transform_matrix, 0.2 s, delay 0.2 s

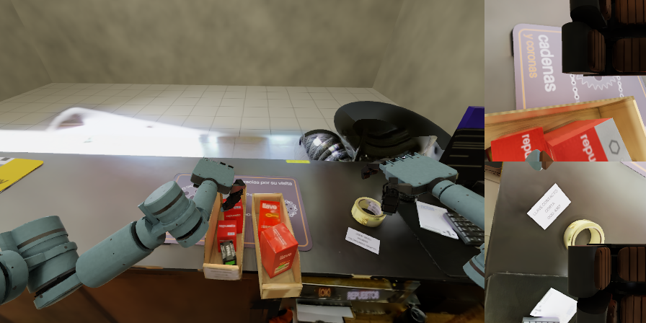R 478 -407 220, -5 -15 -99, -96 29 1, 117, tips -77 -52 121, -111 -181 110, -89 -198 103, -14 -81 61, 5 -92 53. L 529 69 169, -8 24 -97, 96 26 -2, 116, tips -79 57 118, -105 186 106, -81 200 101, -12 83 62, 8 92 54. Base. Camera 53 -1 646, 81 0 -59, 0 -100 0
right matrix: -0.281 -0.958 -0.054 0.478 -0.947 0.286 -0.146 -0.407 0.155 0.010 -0.988 0.220; gripper: 0.117; thumb: -0.077 -0.052 0.121; index: -0.111 -0.181 0.110; middle: -0.089 -0.198 0.103; ring: -0.014 -0.081 0.061; little: 0.005 -0.092 0.053
left matrix: -0.250 0.965 -0.082 0.529 0.934 0.263 0.243 0.069 0.256 -0.015 -0.967 0.169; gripper: 0.116; thumb: -0.079 0.057 0.118; index: -0.105 0.186 0.106; middle: -0.081 0.200 0.101; ring: -0.012 0.083 0.062; little: 0.008 0.092 0.054
base: 0.000 0.000 0.000

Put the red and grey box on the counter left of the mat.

right ring: -0.014 -0.081 0.062
left matrix: -0.258 0.963 -0.081 0.529 0.929 0.270 0.254 0.047 0.266 -0.010 -0.964 0.167; gripper: 0.117; index: -0.104 0.186 0.106; ring: -0.012 0.082 0.061
base: 0.000 0.000 -0.003
